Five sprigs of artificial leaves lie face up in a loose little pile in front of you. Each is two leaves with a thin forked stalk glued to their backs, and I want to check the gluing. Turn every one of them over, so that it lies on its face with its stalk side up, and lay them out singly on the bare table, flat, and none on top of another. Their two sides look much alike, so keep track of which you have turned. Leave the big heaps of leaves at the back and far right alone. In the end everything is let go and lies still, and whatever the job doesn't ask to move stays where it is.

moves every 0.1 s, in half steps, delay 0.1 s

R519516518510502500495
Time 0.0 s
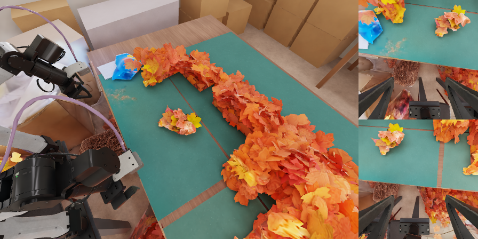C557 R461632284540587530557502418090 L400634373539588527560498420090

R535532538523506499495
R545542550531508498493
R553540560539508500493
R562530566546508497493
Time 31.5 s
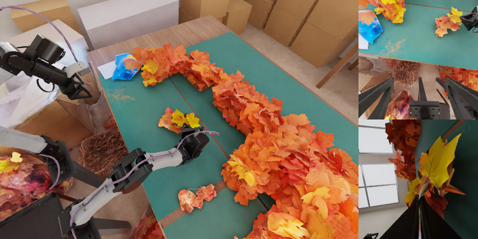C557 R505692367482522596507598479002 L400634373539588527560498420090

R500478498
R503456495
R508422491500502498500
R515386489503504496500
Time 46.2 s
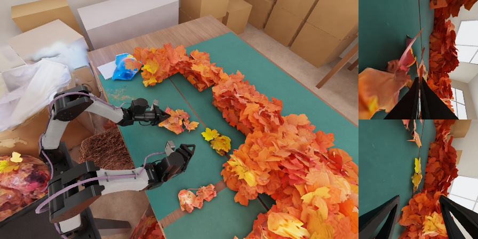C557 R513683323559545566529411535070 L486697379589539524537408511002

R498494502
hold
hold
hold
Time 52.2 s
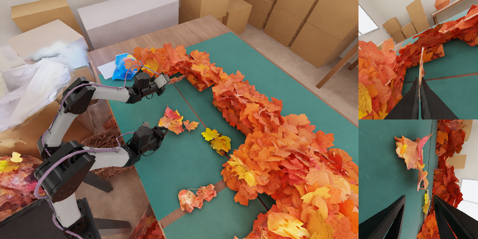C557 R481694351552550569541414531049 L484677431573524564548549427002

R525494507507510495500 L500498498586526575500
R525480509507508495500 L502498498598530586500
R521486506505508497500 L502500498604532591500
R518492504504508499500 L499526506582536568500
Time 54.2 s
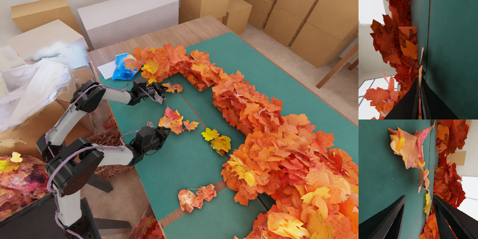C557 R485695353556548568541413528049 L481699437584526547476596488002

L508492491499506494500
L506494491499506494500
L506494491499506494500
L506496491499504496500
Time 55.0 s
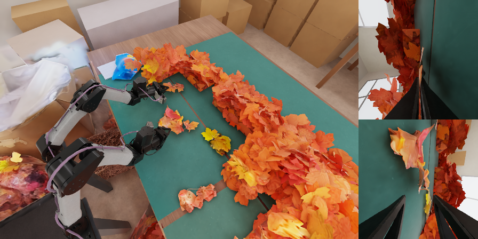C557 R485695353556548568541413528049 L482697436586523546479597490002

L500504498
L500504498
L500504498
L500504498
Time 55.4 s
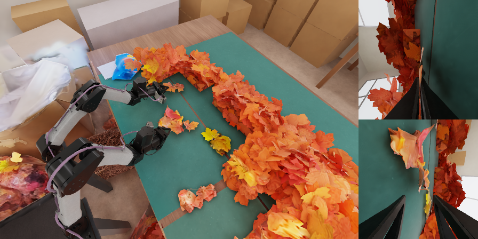C557 R485695353556548568541413528049 L482697436586523545479597490002

L500504498
hold
L498504500
L498504502
R506504509498502502500 L498504500498500500540
R513508517495502503500 L498504500498500500540
R519512526 L494512499491500514540
R519518528495500505500 L488520498486500530527
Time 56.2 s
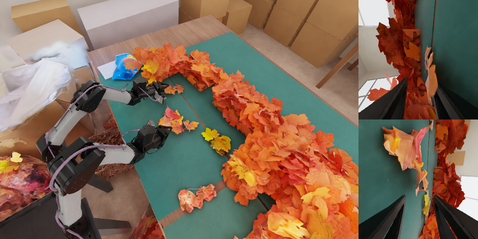C557 R487694356556547568540413527049 L482698436586524545479597489049

R519524528495500505500 L483518494479500541521
R519526526495500505500 L483494494480502545507
R516522522495500505500 L462500484475500552500
R513516517495500503500 L444502474474500556500
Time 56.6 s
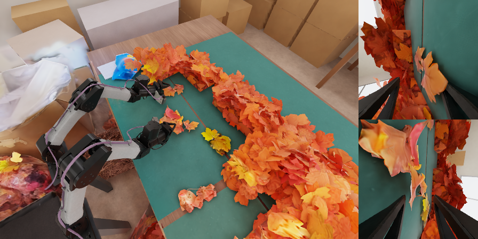C557 R491696361556547568541413527049 L482701436582539542465592481069

R506514511 L423502459475500552500
R505512507 L410500453478498548500
R501514504 L408498452481498541500
R500512502 L419466467488498530500
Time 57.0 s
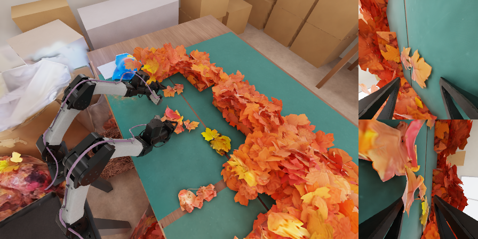C557 R494696364556547568541413527049 L472702429570563535445578470069

R500508502498500502500 L431436477494500519500
R500508502 L442412484499500512500
R500506502498500502495 L444398474509496496500
R500506500498500502495 L445398460516490483500
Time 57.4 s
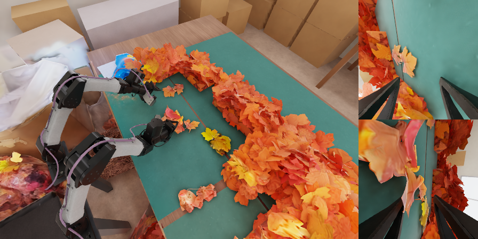C557 R494696364556547568541413527048 L464699425564570532439572466069

R498506500498500502493 L448408454521486476500
R496508497498500502493 L463408470524484472500
R496508497498500502493 L481406486527486469500
R496508497498500502493 L496410501524490474500
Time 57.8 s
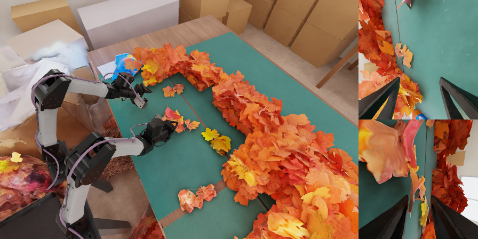C557 R494696364556547568540413527038 L453694416566565538445576465069

R496508497498500502493 L500414500521492476500
R496508497498500502493 L498420498519492479500
R496508497498500502493 L492428490516492481500
R496506497498500502493 L493430492516492483500
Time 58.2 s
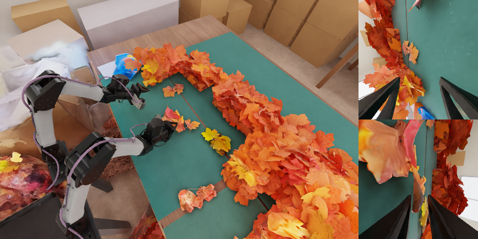C557 R494696364556547568541413527028 L451689414569558544452582467069

R498506498498500502493 L497432495516494483500
R498504500500500502493 L497434495515494485500
R498502500500500500493 L495436495515494485500
R498502500500500500493 L495436495515494487500
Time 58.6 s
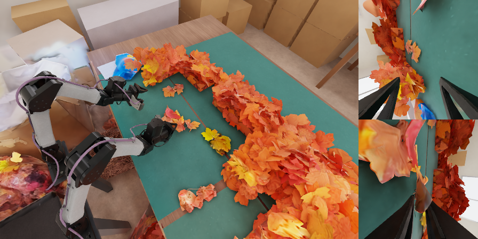C557 R494697364556548568541413528017 L450687412570554547456584469069

R500500500500500500494 L496438497513496486500
R498500500500500500495 L500442502511496488500
R500500500500500500495 L502448502510498490500
R500500500500500500495 L502452502510498492500
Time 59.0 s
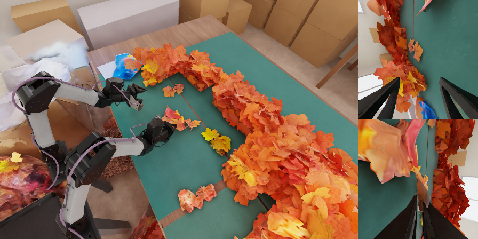C557 R494697364556548568541413528006 L449685411571551549459586470069

L502454502509498494500
L502454502509498494500
L502458502508498493500
R498504500 L502474502505498497500
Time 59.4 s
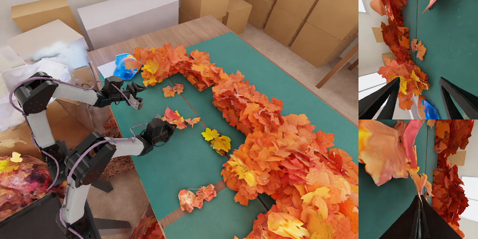C557 R494697364556547568541413527002 L449681412571548551461588472069

R498504500 L500494500
L498506500
L498508498
L498508500
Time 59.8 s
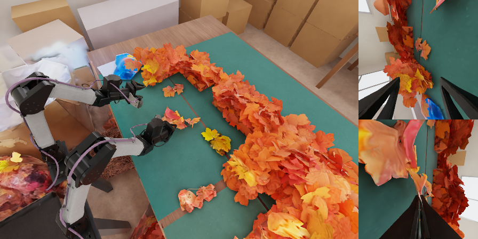C557 R494697364556547568541413527002 L449678412572546553463589474069

L498508500
L498506498
L498506498
L498506498
L500506500
L500506500
L500504500
hold
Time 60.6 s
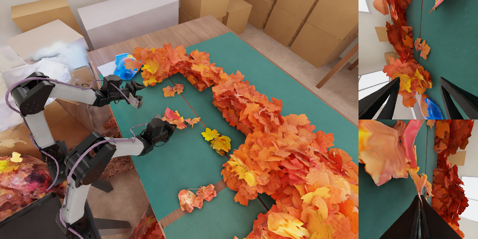C557 R494697364556547568541413527002 L449679412571546552462589473069

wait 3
R499482496
R499462494502500500500
R498432489512500490500
R499400484524500481500
R498382459534506474500
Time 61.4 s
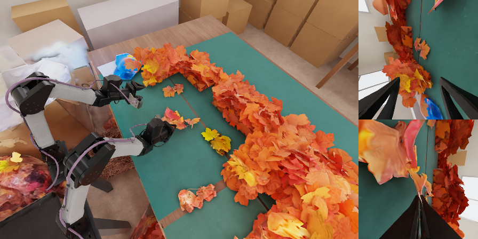C557 R492696362556548568541413528002 L449679412571547552462588473069

R504362442541512470500
R509364428541516472500
R516370422540520474500
R520386424537522477500
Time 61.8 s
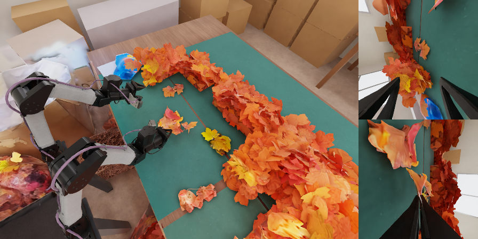C557 R488692353560542568538410521002 L449679412571547552462588473069

R514402423532522482500
R511408420530522484500
R511408420530522484500
R511408419530522484500
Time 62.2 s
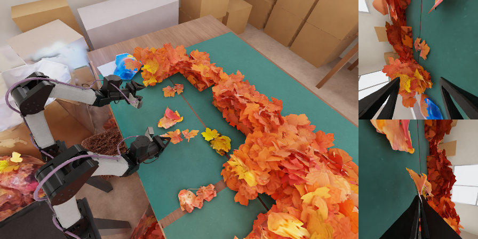C557 R487688338568537563539409512002 L449679412571547552462588473069

R511414420530522484500
R508418424528520483500
R511422447526516483500
R511422455524514483500
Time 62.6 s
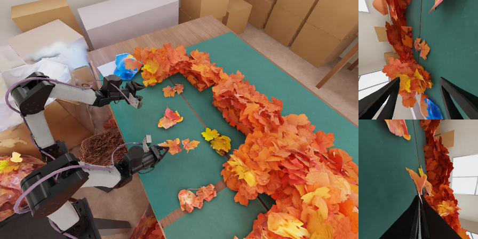C557 R486686326573535559540408505002 L449679412571547552462588473069

R512424462524512483500
R511428459522512482500
R512430464522512482500
R512432470522510484500
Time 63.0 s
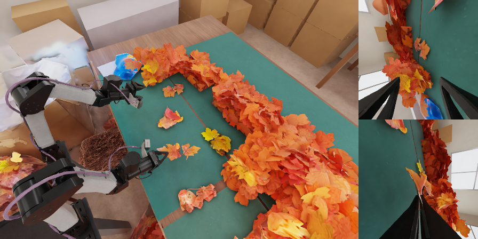C557 R485685320576533556540408501002 L449679412571547552462588473069

R511430476520508484500
R513430478520508484500
R510432480520508484500
R511436478520508484500
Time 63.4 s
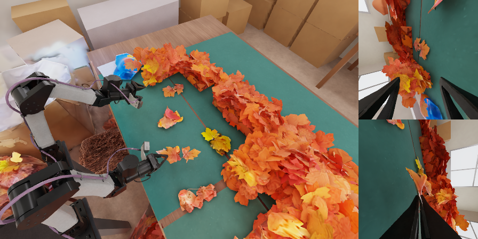C557 R485684317578532554539408498002 L449679412571547552462588473069

R510440480518506483500
R512438484518506483500
R512436492518504483500
R511434496518504483500
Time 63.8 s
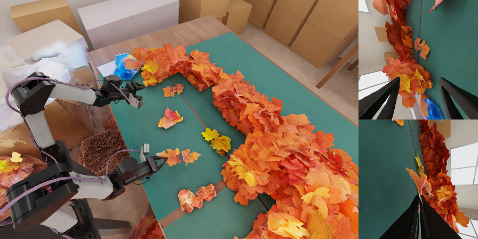C557 R485684314578532553540408497002 L449679412571547552462588473069

R513436497516504483500
R513438497516504483500
R513438497516504483500
R511446496513502484500
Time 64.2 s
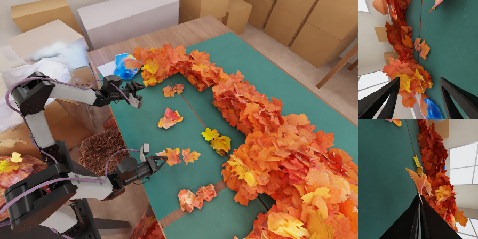C557 R485682314579529553538408495002 L449679412571547552462588473069

R507462497510502490500
R502484498505500495500
hold
hold
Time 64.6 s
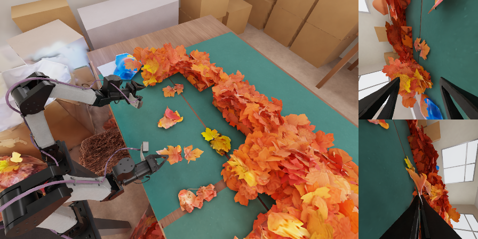C557 R487676314581521554532406489002 L449679412571547552462588473069

R500504500
R500504500
R500504502
R500504502
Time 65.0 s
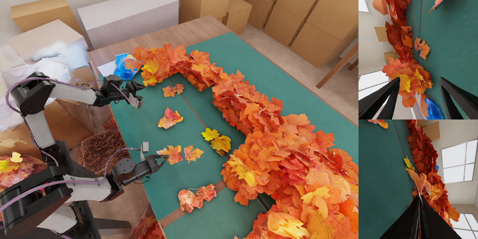C557 R487676314582521554532406488002 L449679412571547552462588473069

R500504502
R500504502
R500504502
R500504502
R500504502534508523500 L500500500466480475500
R500504502570518547500 L500500500433460451500
R500504502599524566500 L500500500406444431500
R500504502615528575500 L500500500392436422500
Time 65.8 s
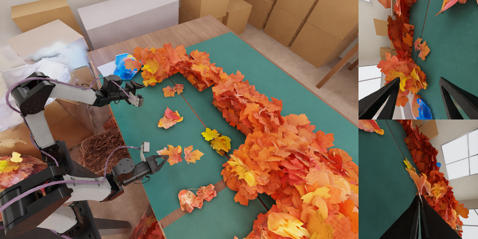C557 R486676314582521553544417465002 L449679412572547552482584449069

R500502500622530579500 L500500500385432417500
R500502502626532582500 L500500498381428414500
R500502502628532582500 L500500498379428413500
R500502502630532582500 L500500498380428411500
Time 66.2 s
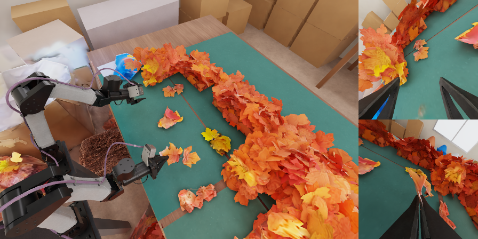C557 R486675315582521553557472422002 L448680412572546552534542416069

R500502500629534584500 L500498498380428411500
R500502500629534584500 L500498498380428411500
R500502500630534582500 L500498500380428411500
R502502500630534582500 L500498500380428411500
